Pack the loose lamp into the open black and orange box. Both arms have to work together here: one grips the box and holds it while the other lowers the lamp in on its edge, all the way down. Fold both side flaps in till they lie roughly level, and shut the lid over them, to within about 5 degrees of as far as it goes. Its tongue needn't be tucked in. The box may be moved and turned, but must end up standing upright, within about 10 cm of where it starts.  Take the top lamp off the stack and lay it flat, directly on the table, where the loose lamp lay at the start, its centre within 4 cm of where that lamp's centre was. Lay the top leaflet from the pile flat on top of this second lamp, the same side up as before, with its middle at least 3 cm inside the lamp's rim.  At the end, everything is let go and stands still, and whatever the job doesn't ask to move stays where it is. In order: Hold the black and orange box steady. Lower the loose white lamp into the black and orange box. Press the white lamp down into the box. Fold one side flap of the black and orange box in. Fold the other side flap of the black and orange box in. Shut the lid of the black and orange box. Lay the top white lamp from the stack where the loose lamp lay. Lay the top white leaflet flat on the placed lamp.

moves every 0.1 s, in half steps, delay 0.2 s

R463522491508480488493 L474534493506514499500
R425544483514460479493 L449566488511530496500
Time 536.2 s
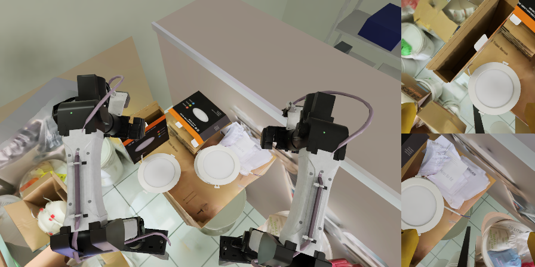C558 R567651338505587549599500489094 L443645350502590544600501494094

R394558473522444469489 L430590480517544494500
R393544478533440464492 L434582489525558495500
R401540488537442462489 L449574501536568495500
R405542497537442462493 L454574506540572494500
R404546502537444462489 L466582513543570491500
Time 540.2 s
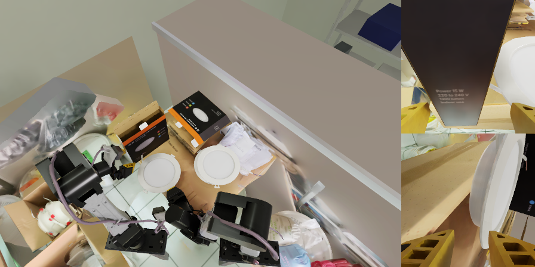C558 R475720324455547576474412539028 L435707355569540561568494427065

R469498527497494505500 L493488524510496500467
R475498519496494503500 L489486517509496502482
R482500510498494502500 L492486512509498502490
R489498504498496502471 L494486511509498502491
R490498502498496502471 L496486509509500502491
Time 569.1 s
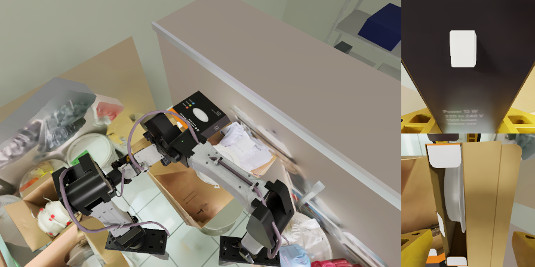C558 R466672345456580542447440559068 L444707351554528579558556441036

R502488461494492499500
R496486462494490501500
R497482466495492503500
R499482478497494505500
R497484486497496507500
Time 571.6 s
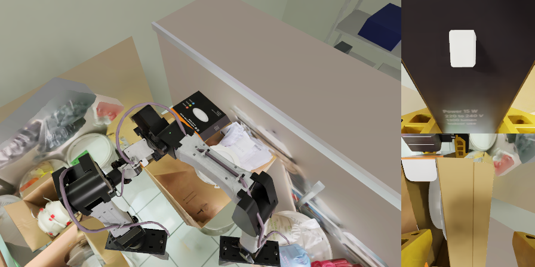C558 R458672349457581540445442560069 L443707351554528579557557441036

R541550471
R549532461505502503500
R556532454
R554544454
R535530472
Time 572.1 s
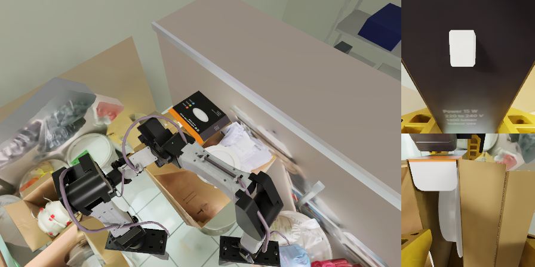C558 R461682346456580541446440559069 L443707351554528579557557441036

R523524483
R516518488507502503500
R516522488
R514526489
R509522492
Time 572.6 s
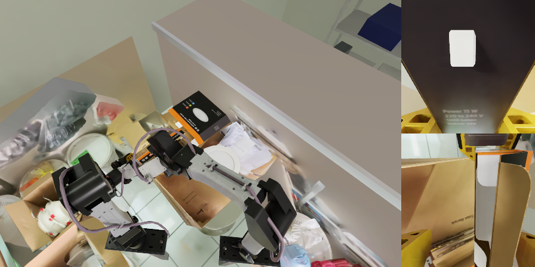C558 R468689341457582539445442561069 L443707351554528579558557441036

R505518495
R503512495
R504516497
R504522497
R504528497
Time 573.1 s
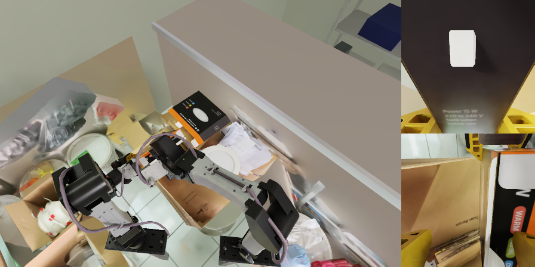C558 R468692340457581540446441560069 L443707351554528579558556441036

R504528497
R505528497
R507528494499502494500
R507528494499502494500
R507528494499502494500
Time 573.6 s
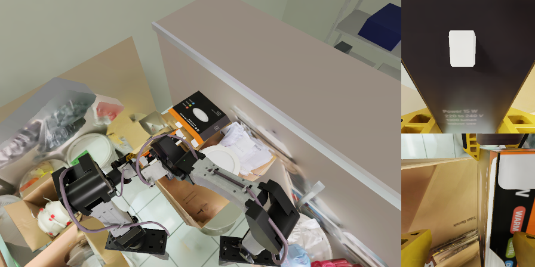C558 R468691341456579541447439559069 L443707351554528579558556441036

R507526494497500495500
R507526494496500493500
R507526494494500493500
R507526494494500493500
R507526494494500493500
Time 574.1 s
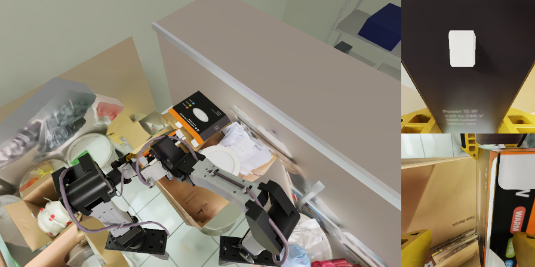C558 R467692341456579543448438559069 L443707351554528579558556441036

R507526494494500493500
R507524494494500493500
R507524494494500493500
R507526494494500493500
R507524494494500493500
R527510484496502493500
R548496474496502493500
R570496463503518495492
R585488458510534500492
R588474461522550508486 L498500502490500490490
R591474465526562509490 L495498505482498481490
R586470474532570514486 L490498510474498475490
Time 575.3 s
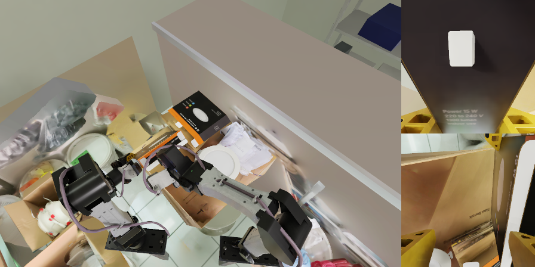C558 R477695334461580546450440562060 L443707351554528579555559442036

R586468482536574517490 L488496513470498472490
R589466485539578518485 L487496515467498468490
R593468485539580518490 L487498515462498465490
R597476486540578516488 L485500515460498464490
R603488484540578514492 L483502518460498464490
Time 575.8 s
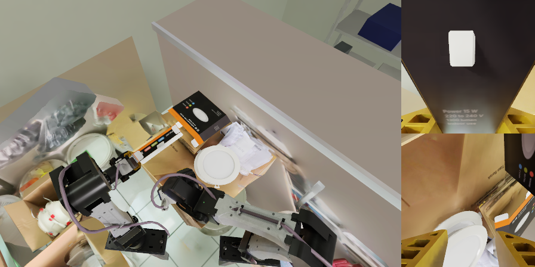C558 R494696325482569570478427565035 L441707353559531575563540434036

R606508488541574510495 L485504515462498465490
R604524490542570507500 L486504513462498467490
R593530495537556502500 L488504511467498470490
R577524496533544503500 L488504511470498474490
R555506501528528508500 L489504508477498480490
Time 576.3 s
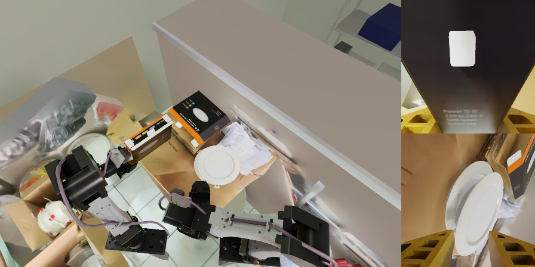C558 R512703320513555583502417555028 L437707358565534567568512428036

R539500502522516510500 L491502506483498485490
R525490503518508506500 L495502503488498490490
R509482506513504505500 L495502503492498493490
R500474508513502505500 L496502503495498497490
R498474509513500503500 L496500503
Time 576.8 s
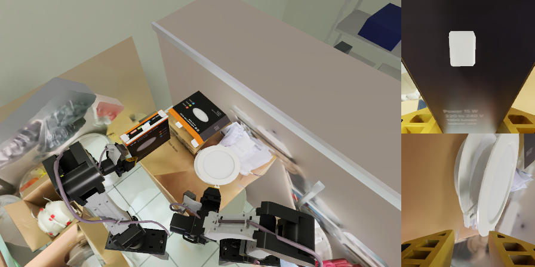C558 R520708319522549584510413548028 L436708359568535565569500428036

R500474508511500502500 L495500503
R501474506510500500500 L495500503
R501478506508500500500 L496500503
R501482504506500499500 L496500503
R500488502 L496500503
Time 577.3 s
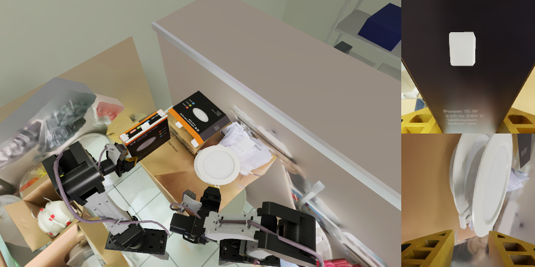C558 R520707320521547586512412545028 L436708359568535565569498428036

R500494500 L496500503
R498496500 L496500503
R496498501 L496500503
R494498501 L496500503
R496498501 L496500503
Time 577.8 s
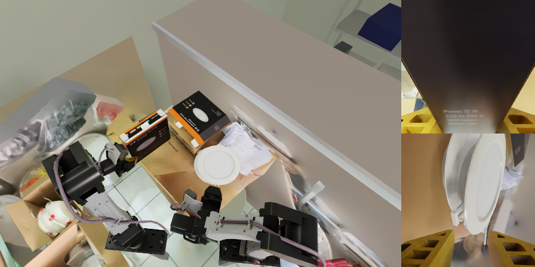C558 R520705320522545587511411543028 L436708359568535564569497428036

L496500503
hold
hold
hold
R485506507500514500500 L496500503500500502527
R472508514500528500500 L498500502500500502527
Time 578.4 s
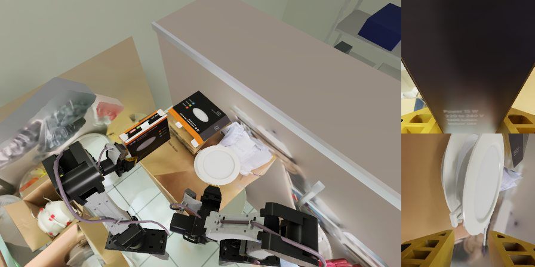C558 R520704321521545587512411543028 L436708359568535564569497428036

R464514522500542500500 L500500500500500500519
R472518520500548500500 L503504495
R494520522498548500500 L505504493
R508524521496544499500 L505504493
R534530524495532497500 L492496481493500504500
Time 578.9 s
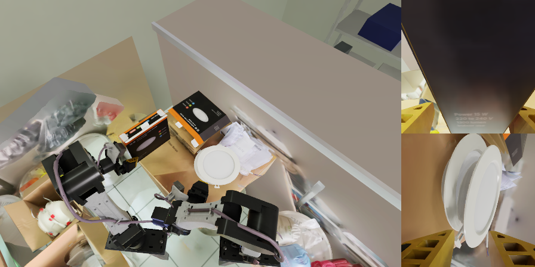C558 R510705325535543583519410539028 L435707360567535565570499428061

R545536529495520495500 L477488468488500509500
R549534527493510495500 L465478458484500513500
R540532526493504495500 L460468455486502519500
R528520525495500495500 L469458449480500521500
R520510526 L474452446478496523500
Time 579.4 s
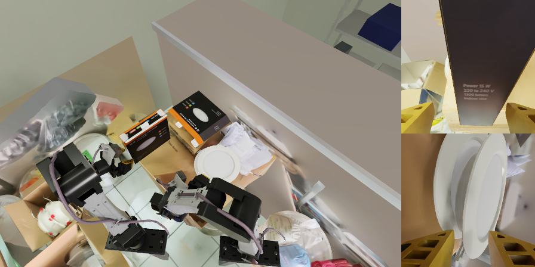C558 R515709331548544576526410535028 L430707357565540565572497430061

R514506519 L478444443472488524500
R512504510 L476442446469482527500
R509504502499498496472 L476442446467478525500
R510504500499498496472 L476446446462474524500
R512502499499500496488 L483466459470480514500
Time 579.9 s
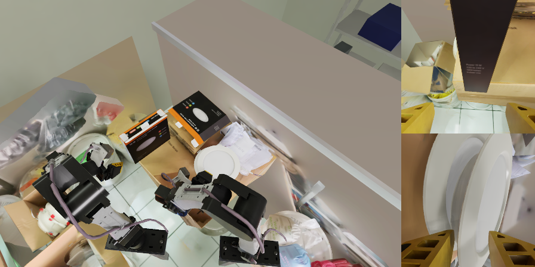C558 R517711334548545575526411537020 L423697349552557563577501436061

R511518494492502502490 L490482473479486506500
R511524492488502502490 L497496486486494501500
R511524492488504502491 L500498492492496500500
R509504494489504504491 L499494496
R512484498489504504491 L500492498
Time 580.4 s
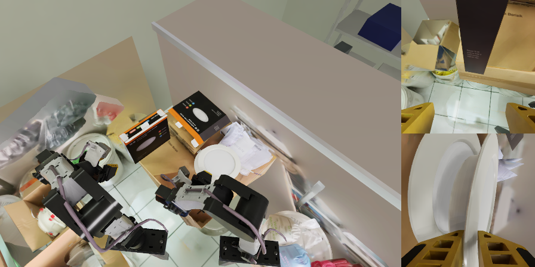C558 R517708336547539579522408532009 L421693343541569559583499444061

R512458499490502502491 L500492498
R513436501494500499491 L498492500
R508414500500494492492 L498492500
R500396498503486487493 L498494502
R485398495507476486495 L500496500
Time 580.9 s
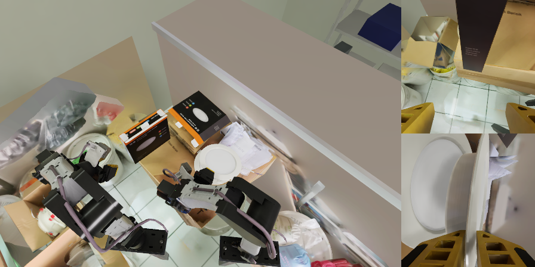C558 R519701337547542578526409533006 L421693343541570559583498445061

R471404496509466486500
R451410500519456486500
R441420502524450487500
R429438503524444489496
R417446503523442493496
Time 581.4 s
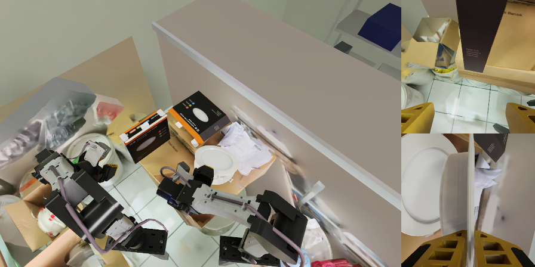C558 R515691335534546582519411541004 L421692343540570559583499445061

R407446503524440497496
R399442505525440503496
R398440503524440507496
R398438503523442512496
R396436499522442516496
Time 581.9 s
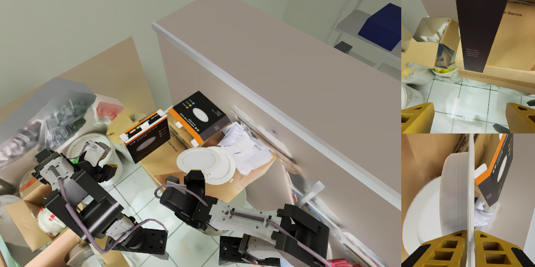C558 R501693333500546589495411546004 L421692343540570559583499445062

R393436498522440518496
R398438499521442520497
R402440500519444523496
R414454508517454523496
R425474512515462521497
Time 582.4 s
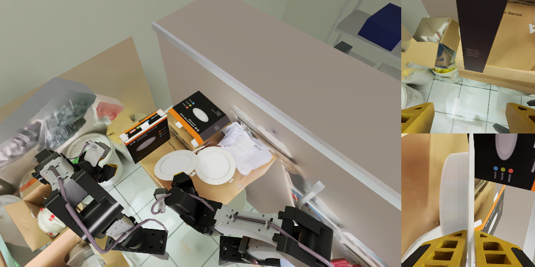C558 R483694330465548580476412541004 L421692343540570559583499445062

R442494516512474518497
R455500520512484518497
R462486524517494523497
R465476528519500525496
R474470524517502521496
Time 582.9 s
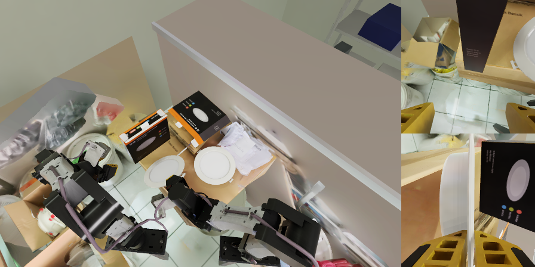C558 R475703329448551568467414539004 L421692343540570559583499445062

R482468520514504518496
R487464517511506514496
R489464515511506514496
R489464515511508512496
R489464515511508512496
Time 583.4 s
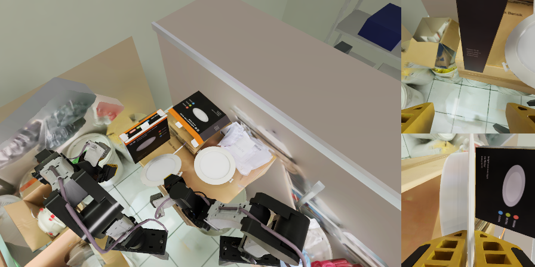C558 R472704330444547568470412536004 L421692343540570559583499445062

R489464515511506512496
R489466515511506512496
R491466514511506512496
R493468514508506511496
R492474510506504509496
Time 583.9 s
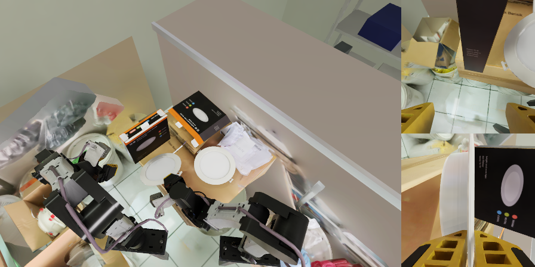C558 R472703331444544570472410535004 L421692343540570559583499445062

R493482506503502505496
R495486503
R496494501
R498498498
hold
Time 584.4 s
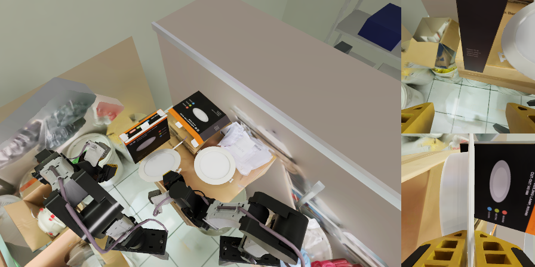C558 R471700333444541572476409532004 L421692343540570559583499445062

hold
R492518493
R487536488
R490550484
R501558484
R513552485498502498496
R521550485
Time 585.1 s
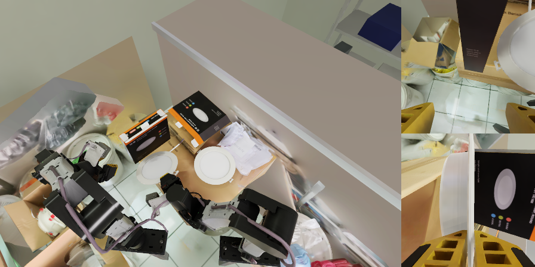C558 R468704331443541571475409532004 L421692343540570559583499445062

R525558482493502495514
R528568480490502490500
R530574477487502486509
R532578479487502484500
R534578478486500482511
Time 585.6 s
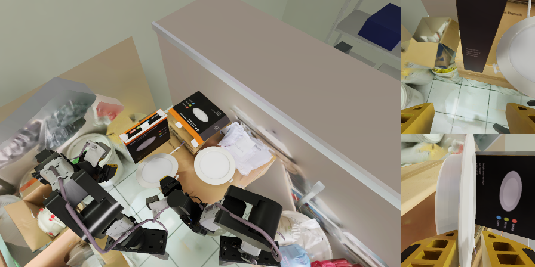C558 R468708330442537572479407531016 L421692343540570559583499445062

R535576480488500482512
R533564483488500484508
R529554484491500486500
R541542471491500486500
R552538454491500486500
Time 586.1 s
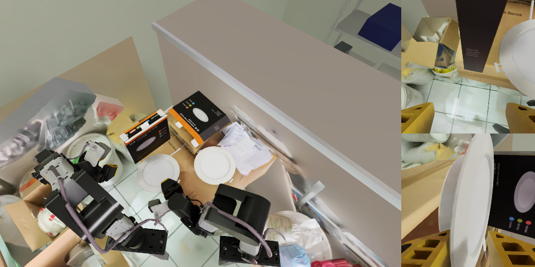C558 R469714328443540571478408533027 L421692343540570559583499445062

R565522458486502481500
R568498471481504479500
R574470501474508475500
R584476513464508463500
R603504523450508447500
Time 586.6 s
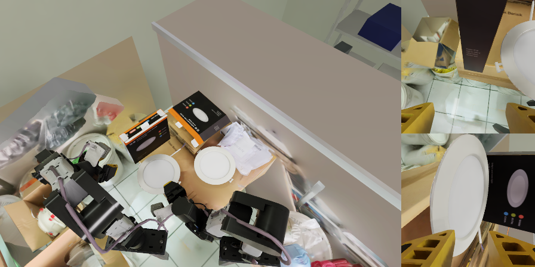C558 R472706325441538571481408533027 L421692343540570559583499445062

R614532519438506437500
R640572514422504433500
R660592511410502431500
R669594505403502437500
R665586496401500445500
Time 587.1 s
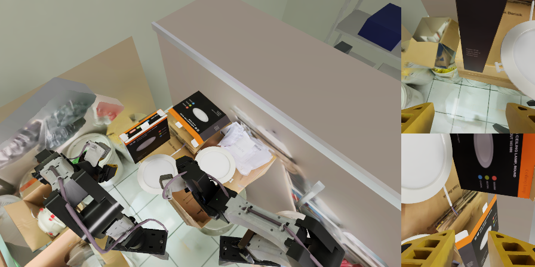C558 R488687340455552572480415549027 L421692343540570559583499445062

R654582486396498452506
R651576479395498459506
R646564475394500463505
R643554470395502469500
R636554465401502474500
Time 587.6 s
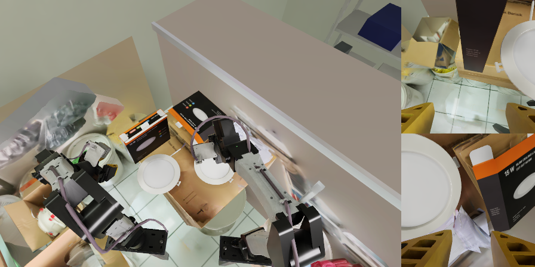C558 R524689359484587547474450583033 L421692343540570559583499445062

R631554460406504481500
R613570454426500489500
R599580455446496497500
R576586451462492502500
R557584461471490506500
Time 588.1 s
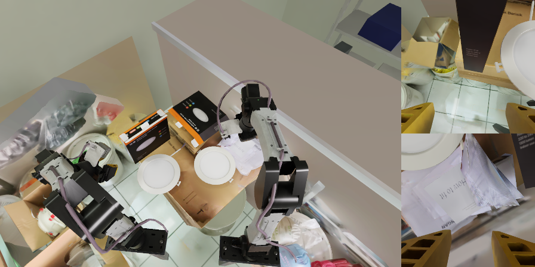C558 R551693370499597523478477595033 L421692343540570559583499445062

R535584464473490508500
R521584463470490510500
R505572454468492511500
R495562446466492511500
R487552439468494511500
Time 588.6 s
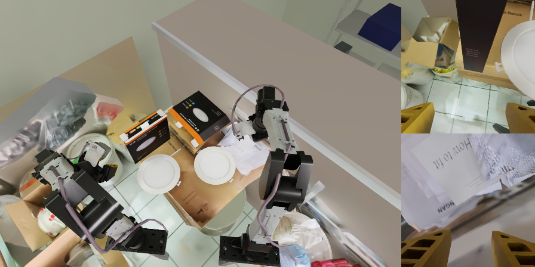C558 R562699374501597524477476594033 L421692343540570559583499445062

R487548437468496511500
R486548435466496511500
R486548433466496511500
R488546435466496511500
R492538440469498509500
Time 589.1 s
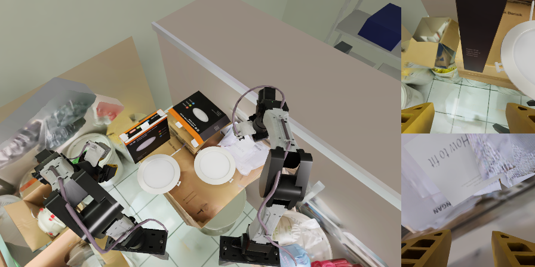C558 R562700375500597525475476594033 L421692343540570559583499445062

R494522452477500505500
R495508466484500503500
R495502477490500502500
R497500486
R499498494
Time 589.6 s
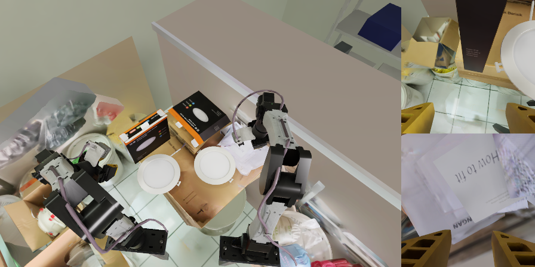C558 R560705368495599513475487596033 L421692343540570559583499445062

hold
hold
R500496502
R501496504
R501498504
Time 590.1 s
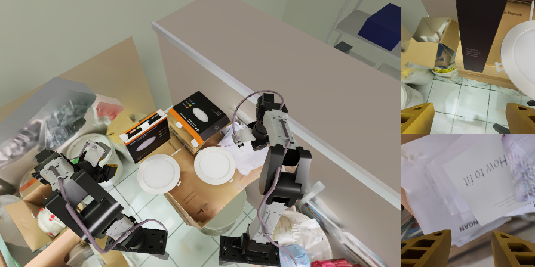C558 R560705366495599510475489596033 L421692343540570559583499445062

R501498504
R501498504
R500498502
R501498504
R501498504
R496524501
R492550500502498500500
R489572498
R491574504
R490560512506498499500
R491550516506498499500
R493540516
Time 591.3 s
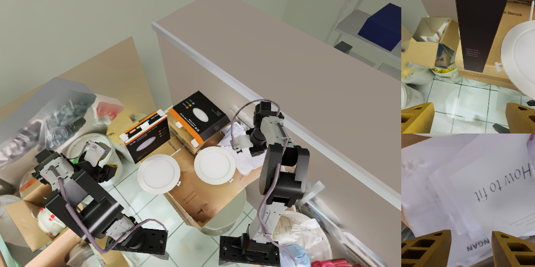C558 R559715363495599509475490596033 L421692343540570559583499445062

R497536513
R496528509
R495522505
R496516503
R496516501
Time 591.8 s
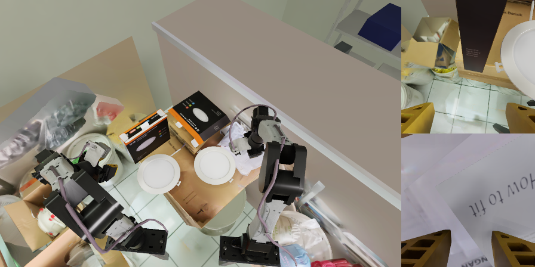C558 R559720365495599511475488596033 L421692343540570559583499445062

R496516501
R496516501
R496516499
R496516499
R495516497
R495514497
R495514497
R495514497
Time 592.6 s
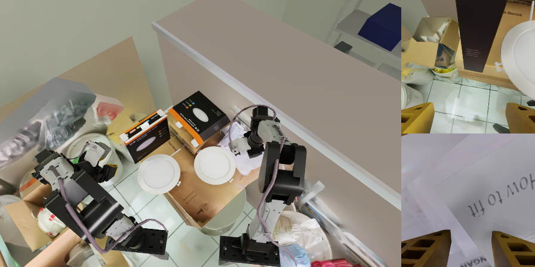C558 R559721365496599512474488596033 L421692343540570559583499445062

R495514497
R495514497
R495514497
R495514497
R495514497
R495514497
R495512497496500503466
R495508497496500503466
R494508501498500502484
R497506496496500503492
R501496494496500503492
